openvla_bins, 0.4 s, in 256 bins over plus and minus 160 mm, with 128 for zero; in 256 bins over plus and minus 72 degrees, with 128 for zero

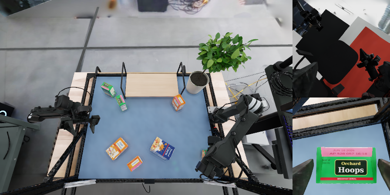R 372 324 725, 41 45 79, -19 89 -41, 79. L -301 172 642, 51 66 -56, -72 -3 -70, 80. Camera 920, 0 -41 -91

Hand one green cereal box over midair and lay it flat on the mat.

127 135 142 128 128 128 255 128 128 128 128 128 128 255
